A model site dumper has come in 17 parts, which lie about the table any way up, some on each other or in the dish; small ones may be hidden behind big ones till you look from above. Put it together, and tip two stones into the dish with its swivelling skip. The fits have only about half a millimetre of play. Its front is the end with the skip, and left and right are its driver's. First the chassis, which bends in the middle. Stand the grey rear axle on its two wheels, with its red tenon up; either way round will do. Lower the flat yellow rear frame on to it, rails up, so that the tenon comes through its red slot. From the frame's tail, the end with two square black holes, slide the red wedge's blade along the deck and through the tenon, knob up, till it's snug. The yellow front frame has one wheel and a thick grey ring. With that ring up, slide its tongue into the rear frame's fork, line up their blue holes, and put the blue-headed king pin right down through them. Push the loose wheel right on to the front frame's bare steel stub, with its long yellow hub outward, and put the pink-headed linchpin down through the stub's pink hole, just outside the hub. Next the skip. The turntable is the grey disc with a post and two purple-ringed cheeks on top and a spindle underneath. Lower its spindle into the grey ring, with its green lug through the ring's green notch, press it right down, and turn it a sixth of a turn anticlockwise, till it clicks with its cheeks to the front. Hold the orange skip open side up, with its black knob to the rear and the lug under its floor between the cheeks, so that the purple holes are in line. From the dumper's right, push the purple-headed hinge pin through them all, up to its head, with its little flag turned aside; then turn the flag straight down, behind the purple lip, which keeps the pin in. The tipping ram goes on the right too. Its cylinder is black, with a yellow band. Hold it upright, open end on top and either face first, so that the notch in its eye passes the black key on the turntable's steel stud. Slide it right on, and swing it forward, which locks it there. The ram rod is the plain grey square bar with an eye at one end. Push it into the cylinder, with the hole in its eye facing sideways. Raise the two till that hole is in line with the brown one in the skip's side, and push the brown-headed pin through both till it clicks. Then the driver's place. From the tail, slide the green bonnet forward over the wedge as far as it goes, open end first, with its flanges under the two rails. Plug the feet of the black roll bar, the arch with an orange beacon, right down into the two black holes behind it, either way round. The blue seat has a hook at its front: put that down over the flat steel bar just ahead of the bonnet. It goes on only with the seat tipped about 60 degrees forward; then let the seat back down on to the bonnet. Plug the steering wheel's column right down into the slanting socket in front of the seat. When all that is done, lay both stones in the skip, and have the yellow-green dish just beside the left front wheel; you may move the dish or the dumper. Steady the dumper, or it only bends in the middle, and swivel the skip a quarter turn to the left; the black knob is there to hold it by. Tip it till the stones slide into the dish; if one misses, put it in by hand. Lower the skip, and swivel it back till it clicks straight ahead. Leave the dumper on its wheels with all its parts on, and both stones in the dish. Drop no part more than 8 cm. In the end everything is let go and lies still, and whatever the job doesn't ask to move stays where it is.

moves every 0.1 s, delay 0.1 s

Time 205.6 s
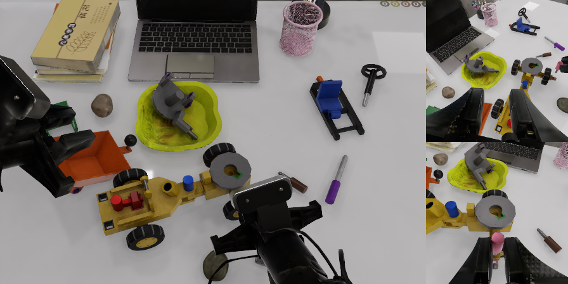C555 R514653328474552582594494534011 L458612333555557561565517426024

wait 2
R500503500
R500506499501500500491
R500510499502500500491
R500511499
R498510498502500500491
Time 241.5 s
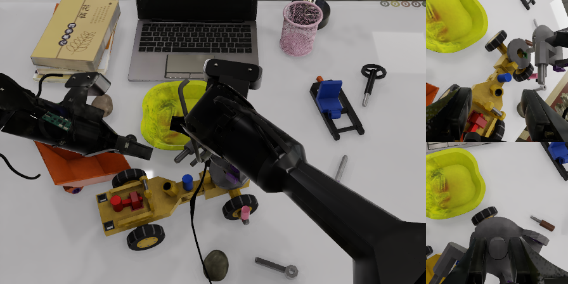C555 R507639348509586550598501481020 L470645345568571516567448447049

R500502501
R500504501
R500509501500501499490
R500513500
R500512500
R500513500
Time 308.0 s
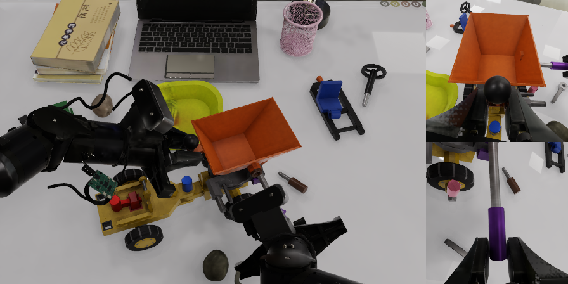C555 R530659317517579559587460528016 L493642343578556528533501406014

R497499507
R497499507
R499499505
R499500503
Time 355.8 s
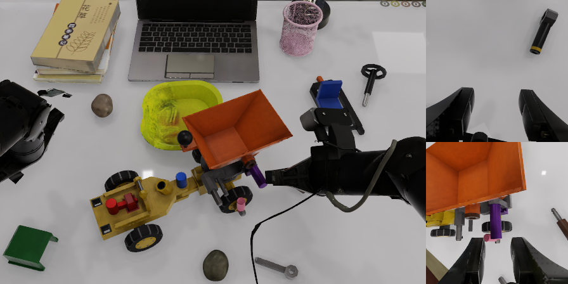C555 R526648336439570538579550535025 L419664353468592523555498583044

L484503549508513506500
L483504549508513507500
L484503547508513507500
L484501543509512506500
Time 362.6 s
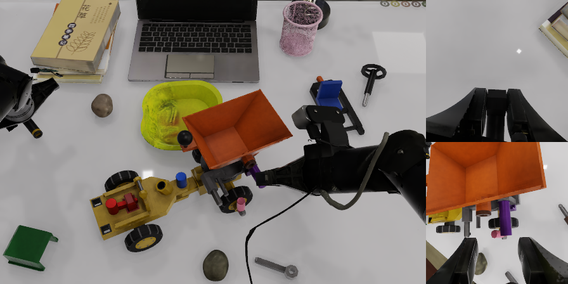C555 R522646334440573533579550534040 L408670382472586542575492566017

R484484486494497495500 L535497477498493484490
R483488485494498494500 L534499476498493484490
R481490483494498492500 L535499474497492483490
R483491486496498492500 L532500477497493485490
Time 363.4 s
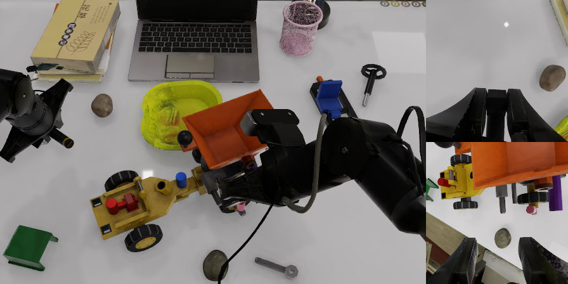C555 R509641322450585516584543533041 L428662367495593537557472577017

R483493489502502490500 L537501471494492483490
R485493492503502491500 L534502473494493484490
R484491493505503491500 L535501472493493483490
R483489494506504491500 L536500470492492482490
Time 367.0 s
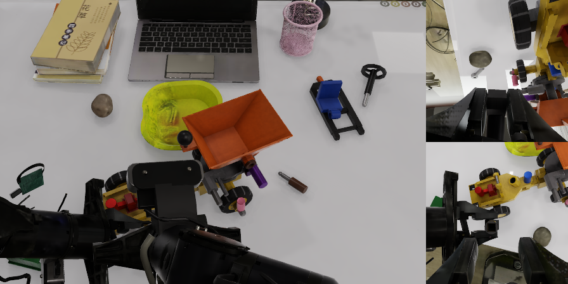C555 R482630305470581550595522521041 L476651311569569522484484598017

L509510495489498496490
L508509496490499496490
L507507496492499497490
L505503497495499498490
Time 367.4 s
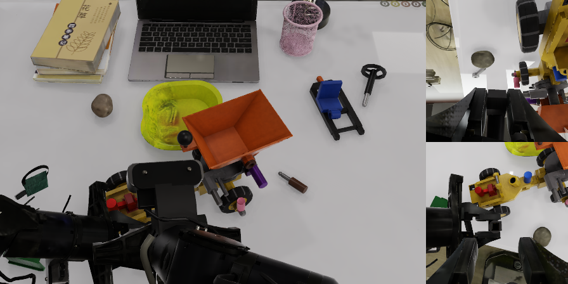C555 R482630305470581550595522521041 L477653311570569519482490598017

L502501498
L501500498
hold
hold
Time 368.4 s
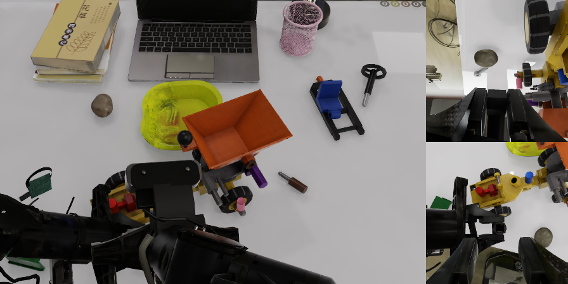C555 R481631305469581550595523522041 L478653310571568518481494598017

R498512510
R498510508
R499508507
R499508507
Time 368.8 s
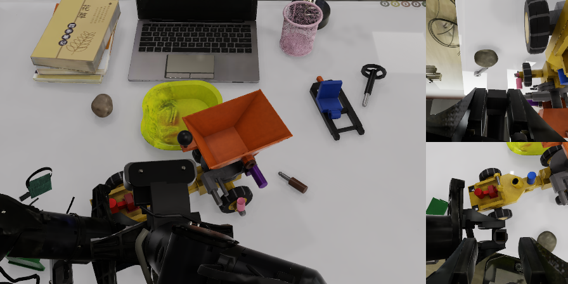C555 R480634308469581549595523521041 L478653310571568518481494598017

R499507507
R499507507
R499507506
R500505505
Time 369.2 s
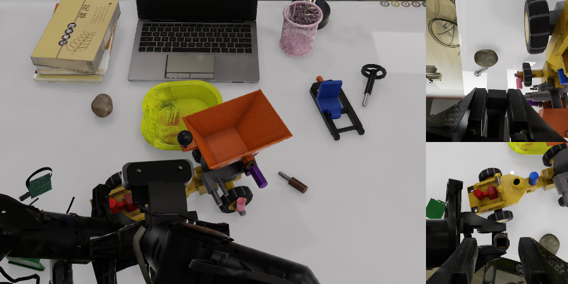C555 R479637309469581549595523521041 L478653310571568518481494598017

R501503504
R502501503
R502500502
R502500502
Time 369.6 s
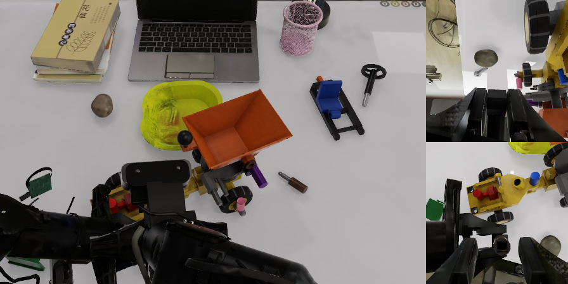C555 R479638310470581549595522522041 L478653310571568518481494598017

R502500502
R502500502
hold
hold
hold
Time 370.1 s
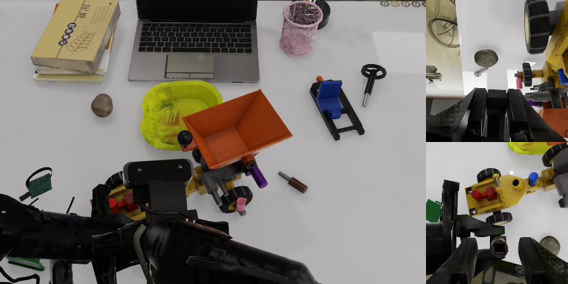C555 R479638310470582549595522521041 L478653310571568518482494598017

hold
R500499500500499500460
R500499500500499500460
R500499500500499500474
R499499499500499501484
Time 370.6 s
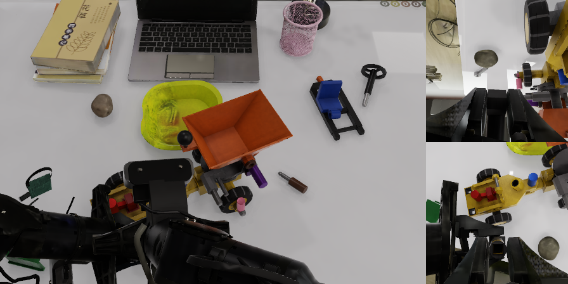C555 R479638311470582549595522521017 L478654310571568518481494598018

R499499499500499501484
R499499499500499501484
hold
hold
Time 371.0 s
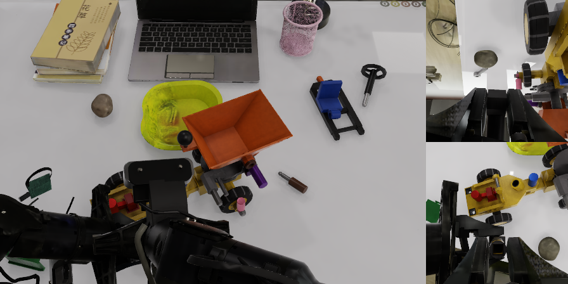C555 R479638311470581549595522522017 L478654310571568518481494598018

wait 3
L500500500501501500514
L500500500501501500514
L500500500500501500512
hold
hold
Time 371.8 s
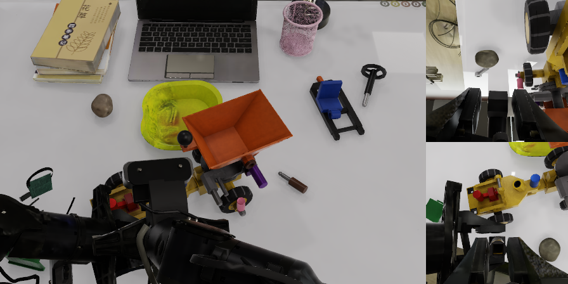C555 R479638311468581549595523524017 L478654310571568517483493598030

hold
hold
hold
hold
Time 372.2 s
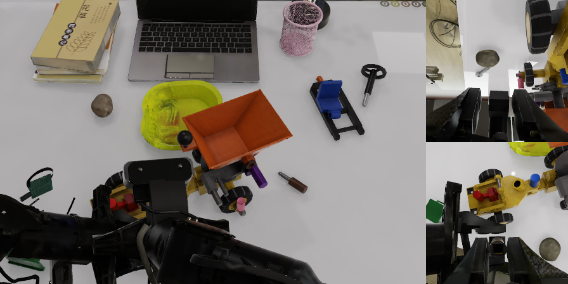C555 R479638311468581549595523523017 L479654310571568517483494598030

hold
L499499501
L495495499
L490491498
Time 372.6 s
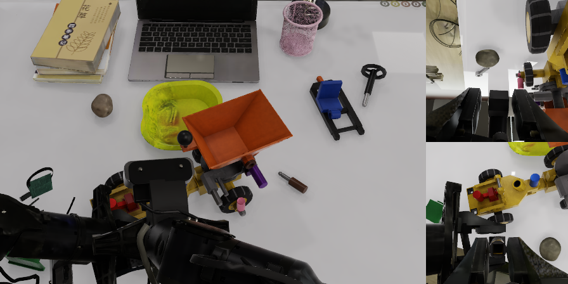C555 R479638311468581549595523522017 L478653310571568517483494598030

L483485496
L479479495
L481480495
L485484496
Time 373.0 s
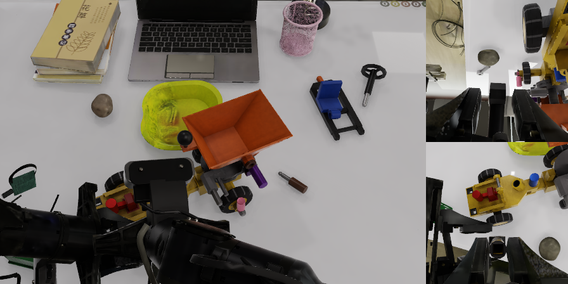C555 R479638311469581549595523522017 L473649308571568516483495598030

L492490497
L496494499
L498497500
L499497501
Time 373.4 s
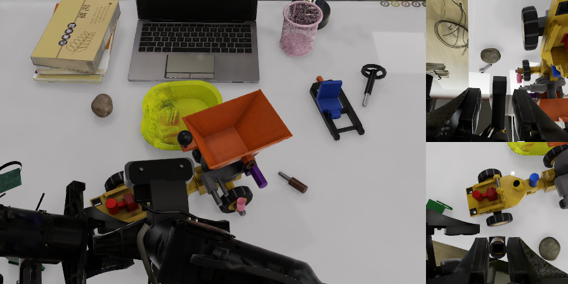C555 R479638311469581549595523522017 L471647307571569515484495599030

L499497502
L500497502
L500498501
hold
hold
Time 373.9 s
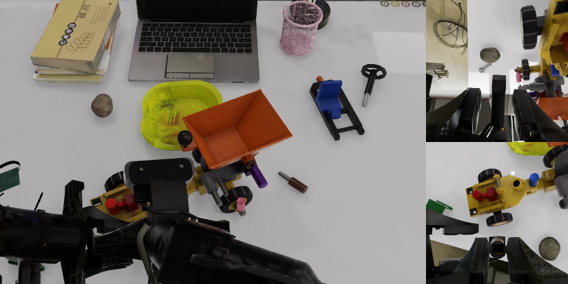C555 R479638311469581549595523522017 L471646307571568516483494598030

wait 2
R507501502501499498490
R513503504501498496490
R526506507502494493490
R538508510502492491490
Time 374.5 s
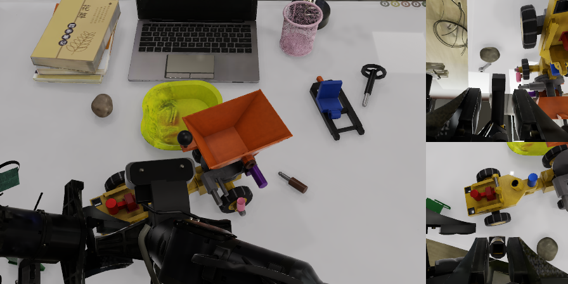C555 R481639311470582549595520524017 L471646307571568516483494598030

R535507509502492492490
R535507508502491492490
R534508506502491492490
R534509505502491492490
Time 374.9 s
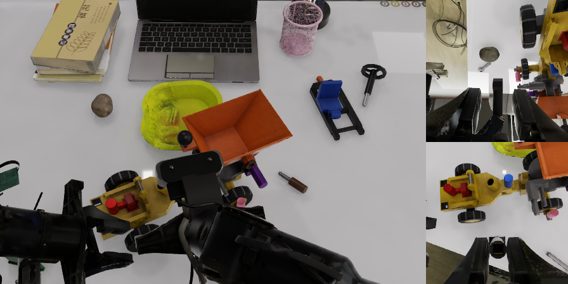C555 R493641314475584548594510532017 L471646308571568516483494598030

R522507503501494495490
R517506506500495496490
R514505509500496497490
R514506510500496497490
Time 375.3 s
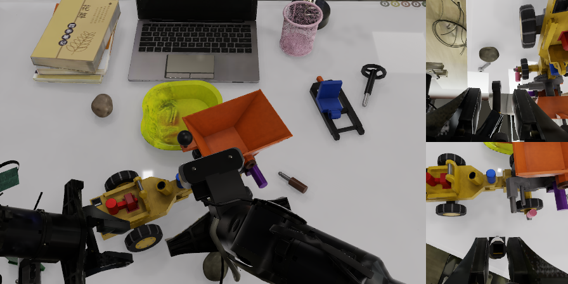C555 R501643316478585548592503538017 L471646308571568517483494598030

R511506509500496498490
R509505507500497499490
R505504507
R502503508
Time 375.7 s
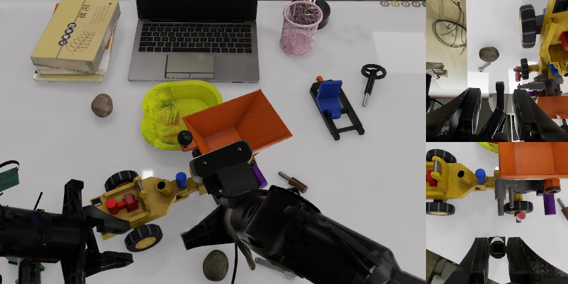C555 R505644319479586547591499542017 L471646308571568517483494598030

R500502509
R498502509
R497502509
R497503507
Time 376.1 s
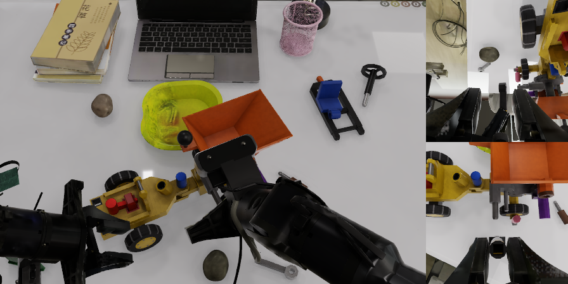C555 R507643321479586547591499542017 L471646308571568517483494598030

R497503504
R496503503
R496503502
R496503502
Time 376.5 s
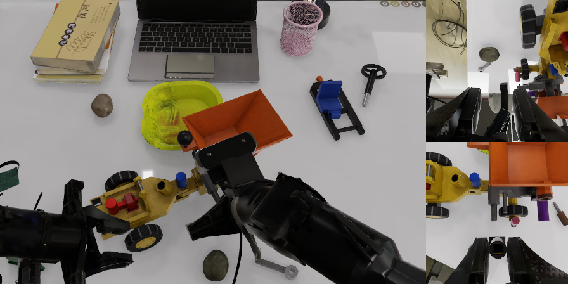C555 R507644322479586547591499542017 L471646308571568517483494598030

R496503503
R497502502
R498501501
hold
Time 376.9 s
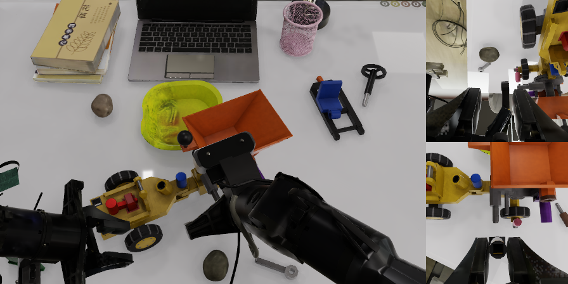C555 R506644322478586547591500542017 L471646308571568517483494598030

hold
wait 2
R498499503
R497497506
R498498505
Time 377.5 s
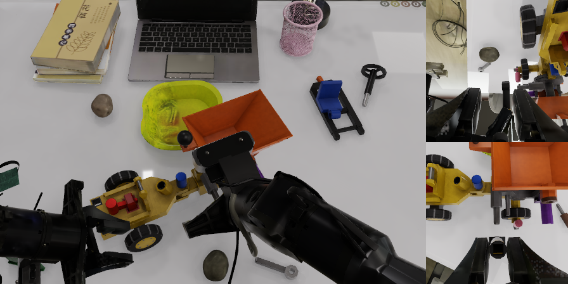C555 R505644323478585547591501542017 L471646308571568517483494598030

R498498505
R498499505
R498499506
R499499504
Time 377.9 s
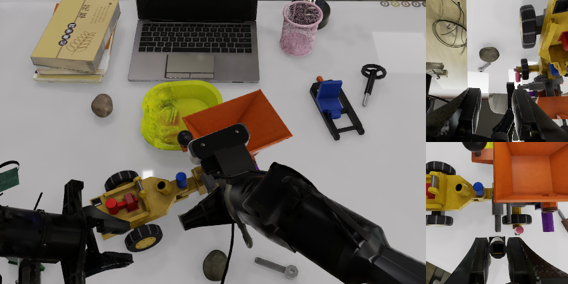C555 R504643325477585547591501542017 L471646308571568517483494598030

R500499502499500498490
hold
R502500499
R502500499
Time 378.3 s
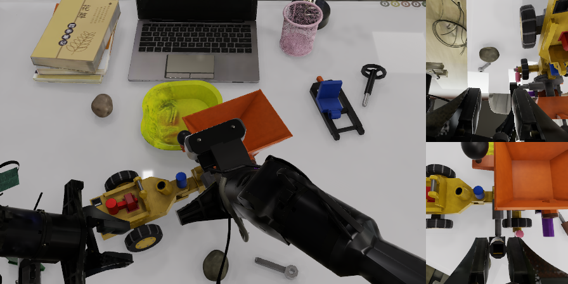C555 R503643327478585547591500542017 L471646308571568517483494598030

R502500499
hold
hold
hold
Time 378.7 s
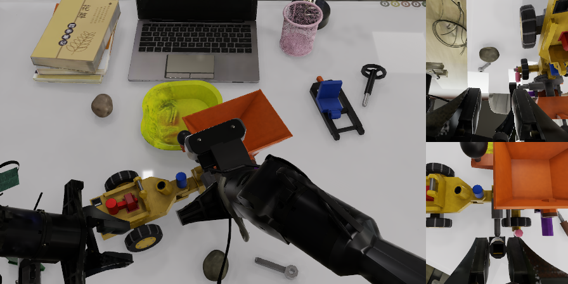C555 R503643326478586547591500542017 L471646308571568517483494598030

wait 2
R500499501
R499499501
R498500503
R498501504
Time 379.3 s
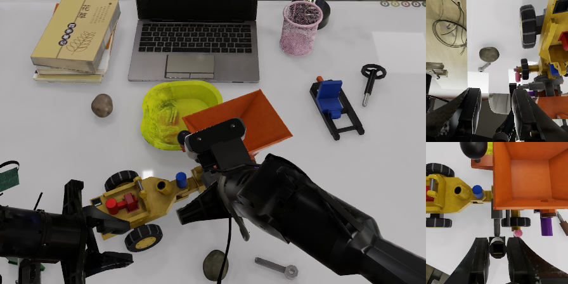C555 R503643327478586547591500542017 L471646308571568517483494598030

R498501506
R497500508
R497500506
R497499505
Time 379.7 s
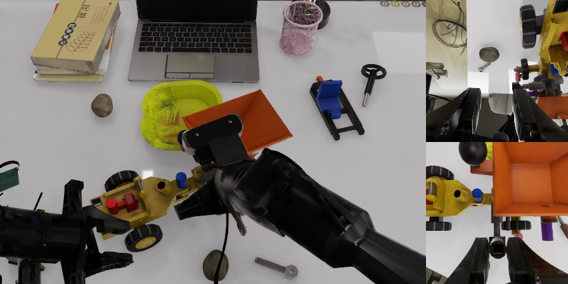C555 R503643328479586546591500542017 L471646308571568517483494598030

R497499505
R498500504
R499500502
hold
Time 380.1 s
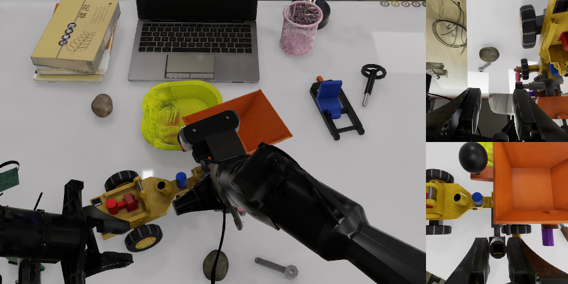C555 R502643330479586546591499542017 L471646308571568517483494598030

hold
R499499502
R498499504500501500490
R497499507
R497499508
R497499506499501499490
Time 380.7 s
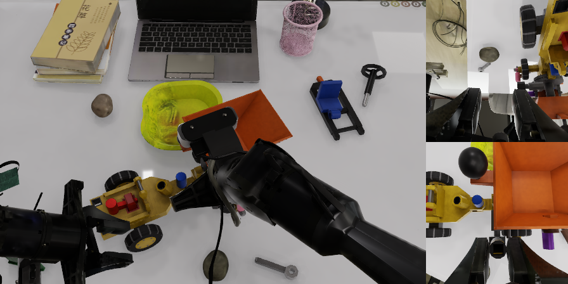C555 R501643331479586546591499542017 L471646308571568517483494598030

R497499505
R498499504
R499499503
hold
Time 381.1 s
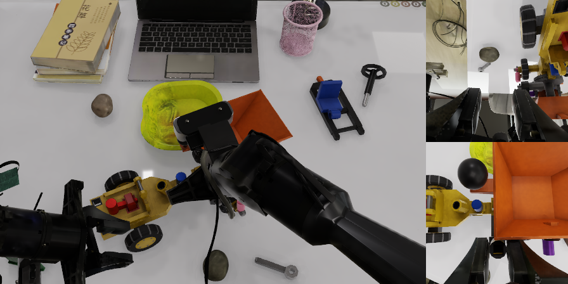C555 R500643333480587546591499541017 L471646308571568517483494598030

hold
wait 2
R501499501499500503490
R502499502498500506490
R504499503496499511490
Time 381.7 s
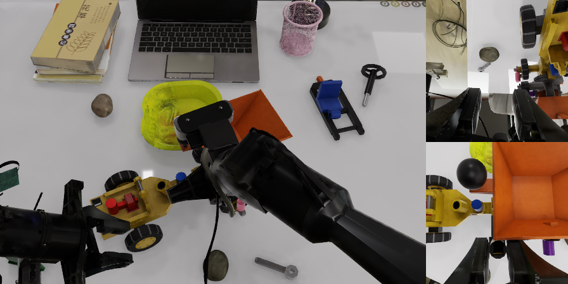C555 R500643333480587544591500541017 L471646308571568517483494598030

R506500503495499514490
R504500502497499511490
R504500502497499512490
R505500502496499513490
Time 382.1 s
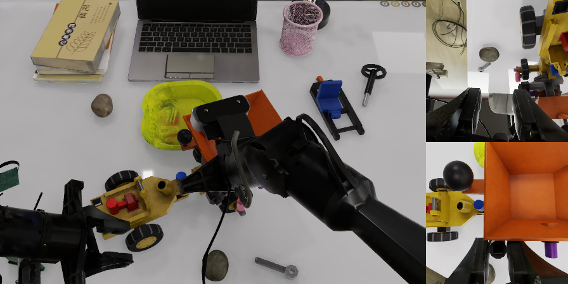C555 R502643334469587539590514541017 L471646308571568517483494598030

R505500502497500512490
R504500501497500510490
R502500501498500509490
R501500501498500507490
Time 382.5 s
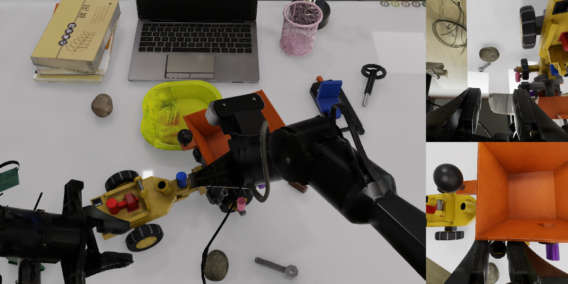C555 R504644335460585535588525541017 L471646308571568517483494598030

R500500500499501505490
R500500500500501503490
hold
hold
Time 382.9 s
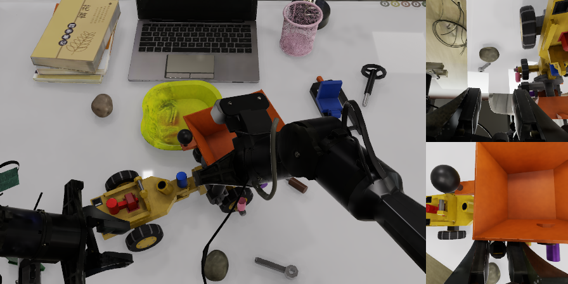C555 R504644335457584534587528541017 L471646308571568517483494598030

R499500500500501502514
R499499500500501502510
R499499499500501502507
R498499498
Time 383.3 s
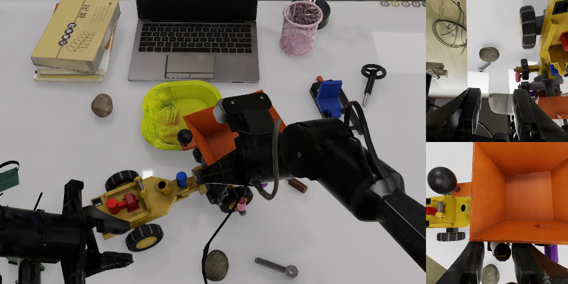C555 R505644336456583535587529541027 L471646308571568517483494598030

R498498497
R498498498
R499498498
R499498498
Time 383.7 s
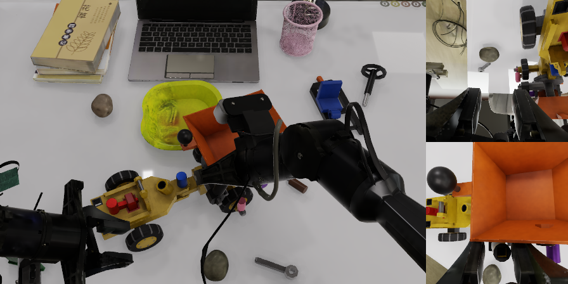C555 R504644336456583535587530540026 L471646308571568517483494598030

R501495497
R503492495
R508483491
R513476488
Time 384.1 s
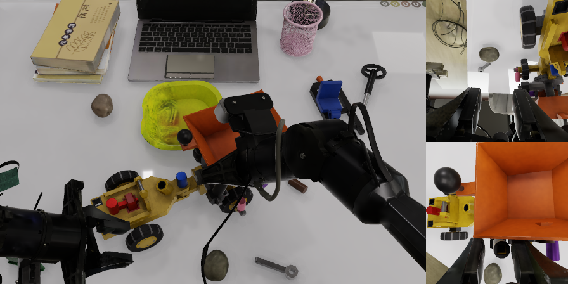C555 R505642335455582535586530540026 L471646308571568517483494598030

R514477490
R512480493
R507489497
R504496499
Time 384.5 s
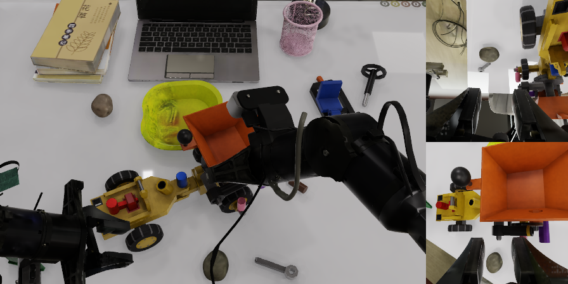C555 R508635331454582535586531540026 L471646308571568517483494598030

R502499501
R502500501
R502500502
R502500502
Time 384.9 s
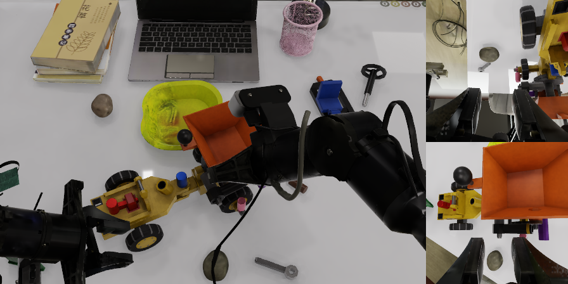C555 R508634331454582534586531540026 L471646308571568517483494598030

R502500502
R501501501
R501502500
R500502500
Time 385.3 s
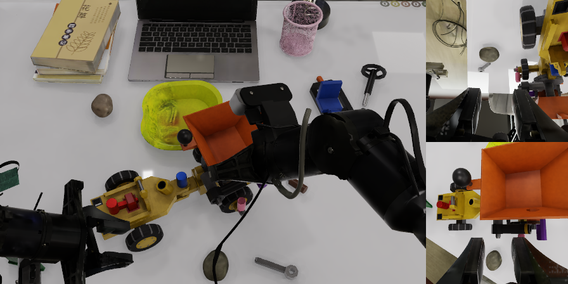C555 R509634331455582535586530540026 L471646308571568517483494598030

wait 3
R501503500499501500500
R502504499497503500500
R505508498494506500521
R508511497491509501521
R510514496489511501510
